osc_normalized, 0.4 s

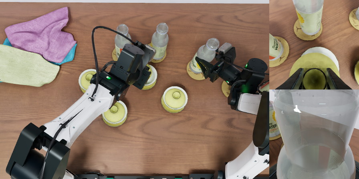R 437 -219 130, 75 64 -18, 65 -76 -2, 61. L 378 7 151, 57 -39 -72, -57 -82 0, 27. Camera 23 45 913, 34 -2 -94, 0 -100 2

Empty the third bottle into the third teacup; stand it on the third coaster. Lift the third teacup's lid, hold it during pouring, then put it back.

[0.013, -0.043, -0.044, -0.007, -0.007, 0.006, -0.07, -0.012, -0.018, -0.004, -0.001, 0.003, 0.011, 0.66]
